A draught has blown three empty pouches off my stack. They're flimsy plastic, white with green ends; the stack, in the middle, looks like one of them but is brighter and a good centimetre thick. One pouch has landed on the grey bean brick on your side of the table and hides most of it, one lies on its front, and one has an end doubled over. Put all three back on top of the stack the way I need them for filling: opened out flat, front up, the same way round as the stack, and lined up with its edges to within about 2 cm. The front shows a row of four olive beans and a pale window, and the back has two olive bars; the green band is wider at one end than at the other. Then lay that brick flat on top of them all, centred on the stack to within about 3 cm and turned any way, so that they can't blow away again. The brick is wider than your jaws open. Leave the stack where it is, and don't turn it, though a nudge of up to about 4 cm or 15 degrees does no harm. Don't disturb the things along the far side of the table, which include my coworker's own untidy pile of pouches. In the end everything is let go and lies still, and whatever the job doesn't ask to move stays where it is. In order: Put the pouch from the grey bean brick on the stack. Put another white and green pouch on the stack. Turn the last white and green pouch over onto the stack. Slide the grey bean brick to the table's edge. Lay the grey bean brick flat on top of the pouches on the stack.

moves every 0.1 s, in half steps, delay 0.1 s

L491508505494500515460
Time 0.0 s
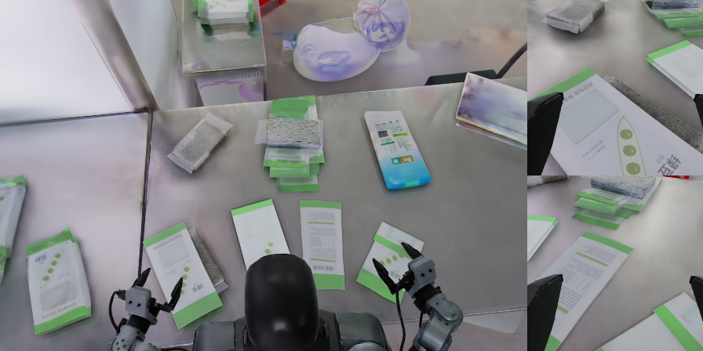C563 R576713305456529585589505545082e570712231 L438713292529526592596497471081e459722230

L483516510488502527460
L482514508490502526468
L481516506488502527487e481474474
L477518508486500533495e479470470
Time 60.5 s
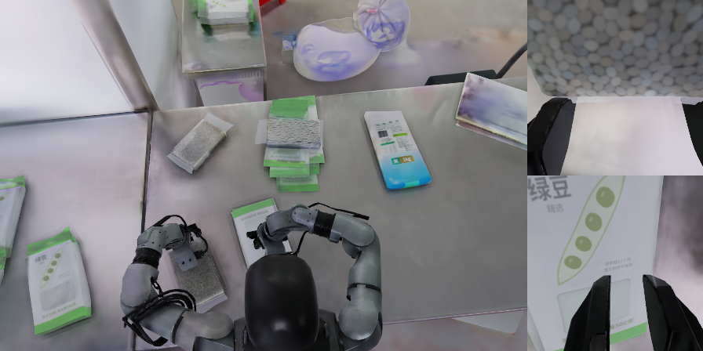C563 R494735316470595497407471477019e552686305 L440750325500597524407509464064e433688274

R526496502498502497500 L515506478493514499500
R532496500500502496500 L516506475493516499500
R531498499500502496500 L513506474493514499500
R531498499500502496500 L515506473491514500500
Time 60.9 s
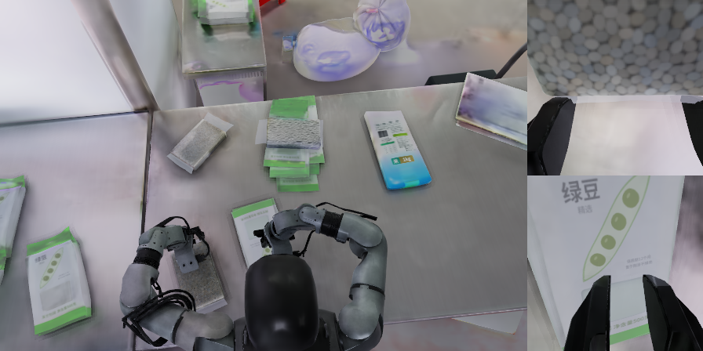C563 R499735316473596498406473479019e556685304 L443750323503597522405509471064e433687274

R530498500 L514508472491514500500
R530498501498504497500e523506492 L510508469491510500500
R531498499e523506492 L505506468491506500500
R530496501501504497500 L504508466491504500500
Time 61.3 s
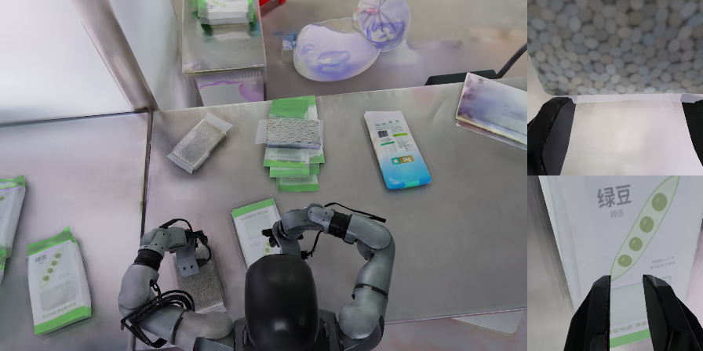C563 R506735317476597499405476481019e560684303 L445750319505598519403509478064e433687273

R531494503503502496500 L506508465490502499500
R530496501500502496500 L508508466490502499500
R532498500500502496500 L507506467490502499500
R532498500500502496500 L507506467490502499500
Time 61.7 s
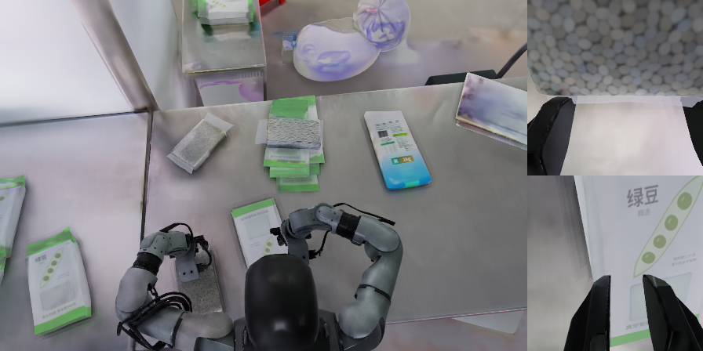C563 R511734318478598500404479483019e564684301 L446750315506599516403509479064e432686271

R531500499500502496500 L506506465490502499500
R532498500500502496500 L506508465490502499500
R532498500498504497500 L506508465490502499500
R532498500498504497500 L507506467490502499500
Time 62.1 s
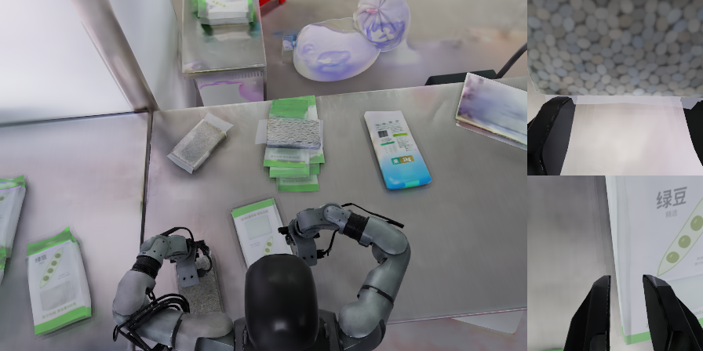C563 R517734318481598501403482484019e568683300 L447750311506599513403509480064e431685269

R530500501498502497500 L507506467491502500500
R532500500500502496500 L507506467491502500500
R532500500500504496500 L506506465492500498500
R533498502 L506506465492500498500
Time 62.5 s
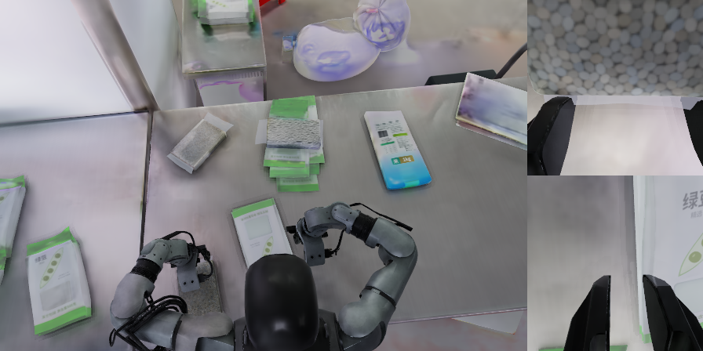C563 R522734319484599501402484486019e570682298 L448750308506599510402508480064e431684267

R533498502500502496500 L506506465490502499500e497504486
R533498502500502496500 L509506467490502499500e498504488
R533500502500504496500 L509502470492502498500
R534502504500504496500 L510498476495502498500
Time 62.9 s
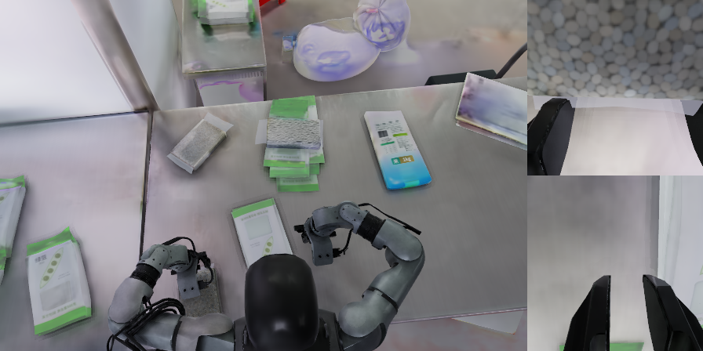C563 R529733319487599502402487488019e573680296 L449751302507600505402508480064e430684265

R534500504500504496500 L505502472494502497500
R535500506502504495500 L506502469492502498500
R535500506502504495500 L506504469492502498500
R532500505500504496500 L508504468492502498500
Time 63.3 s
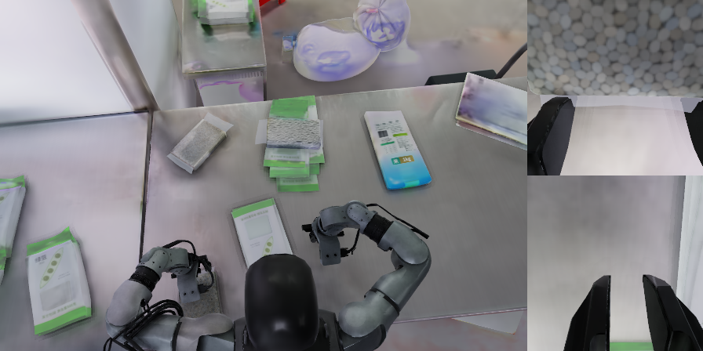C563 R534733320489599503401490489019e576679294 L450750299508600504402509481064e430682264

R530500504 L506504469493500499500
R527502503501504497500 L505504472493500499500
R524502503 L506504474493500499500
R523500503500504496500 L504506475492500498500
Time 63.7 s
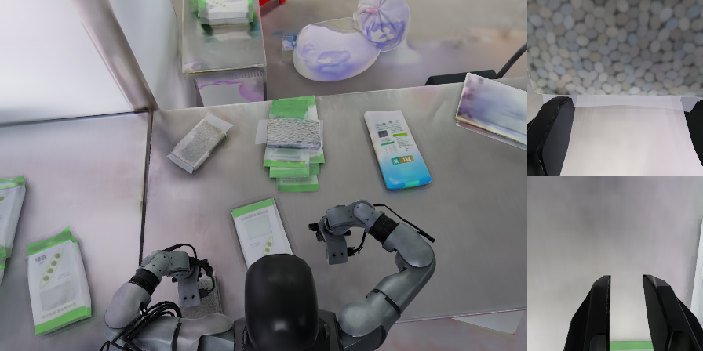C563 R539733320491600503401491491019e577678293 L451750296508600502402509482064e430681262

R522500502 L503506473492500498500
R523500503 L502506474493500499500
R520500503501504497500 L503506476493500499500
R518502504 L503506477493500499500
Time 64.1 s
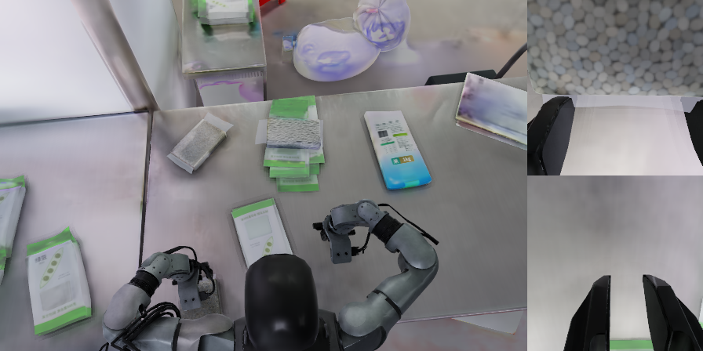C563 R541733321492600503401493491019e578678292 L451750294509600501402509482064e430681261

R517502502 L502506478493500499500
R514502501501502497500 L501504477493500499500
R517500502 L502504478493500499500
R517500502500504496500 L502504478493500499500
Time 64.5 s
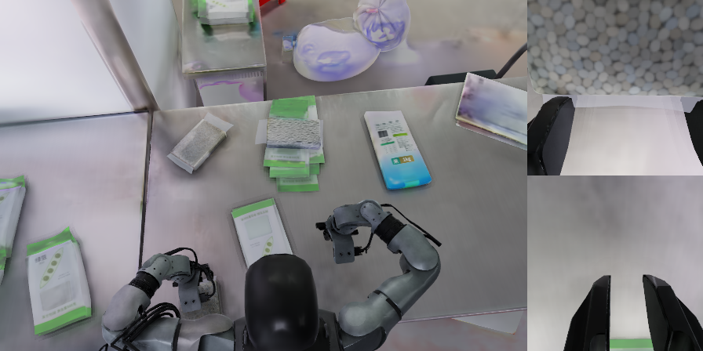C563 R544733321494600504401494492019e579677291 L452750293509600500402509482064e430680261

R517500502 L502506478493500499500
R515502503 L501506477493500499500
R516502500 L501506477493500499500
R517502502 L502506478493500499500
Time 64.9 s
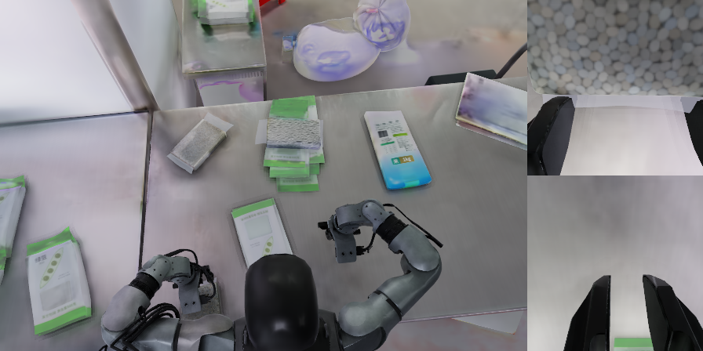C563 R545733321495600504400495492019e579677291 L452750292509600499402509482064e430680261

R517502502 L502506478493500499500
R517500502501504497500 L502504478493500499500
R514500501 L502504478493500499500
R510502501 L501504481493500499500
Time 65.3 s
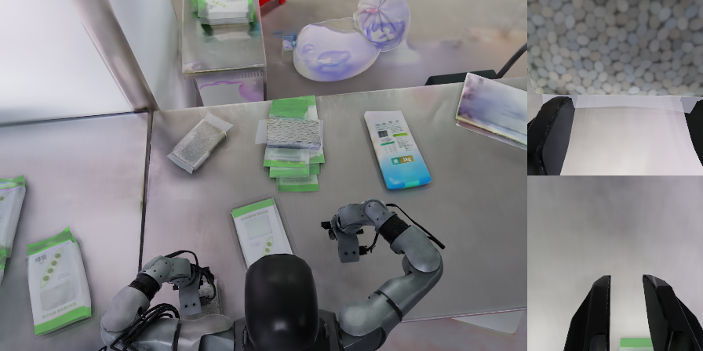C563 R548733321495600505400496493019e580677290 L452750291509600498402509482064e430679260

R507502501 L500506484493500499500
R507502501 L500506484493500499500
R504502500 L498506485493500499500
R504502500 L500506484495500498500
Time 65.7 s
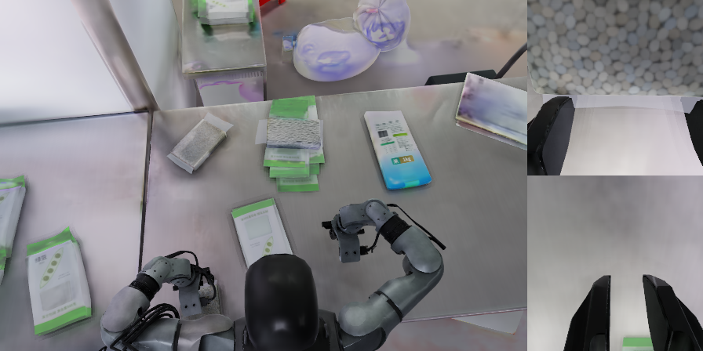C563 R548733322496600505400496493019e580676290 L452750290509600497402509482064e430679260

L500504488
L501502493
hold
hold
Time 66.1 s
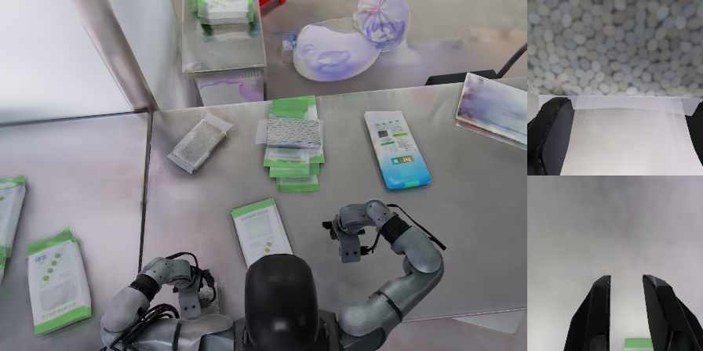C563 R548733321496600505400496494019e580676290 L452750288510599495402509482064e430679260

L489492501502500499500
L481486504503500496500
L474480507504498495500
L474476515506498494500
L472474520508498493500
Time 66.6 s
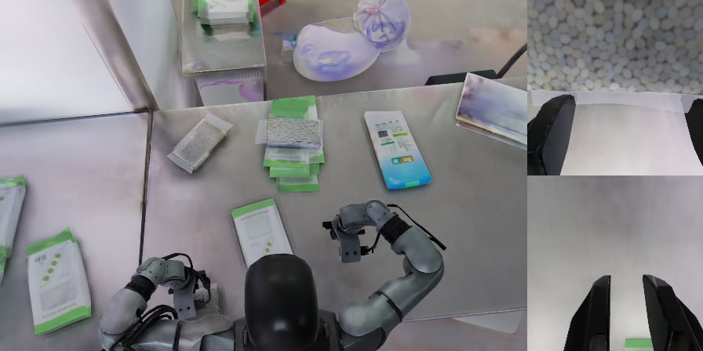C563 R548733321496600505400496494019e580676290 L450749287512599494402511482064e430677259

L471476518508498493500
L475478516509498495500
L474482507512498489505
L475484500517496481505
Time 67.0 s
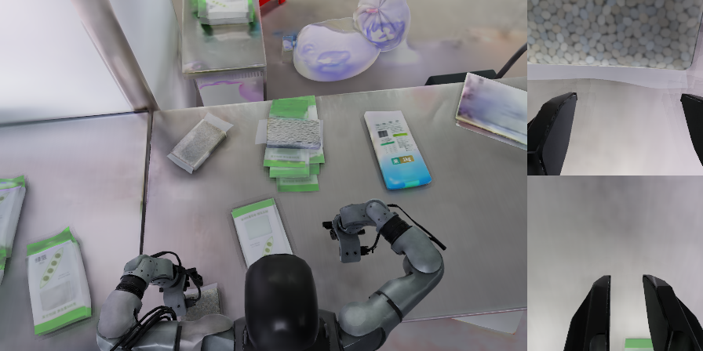C563 R548733321496600505400496494019e580676290 L446745289518598497403517481065e430674257

L470486496519496480500
L476492493520496478500
L478496489521496472500
L478498489518498479500
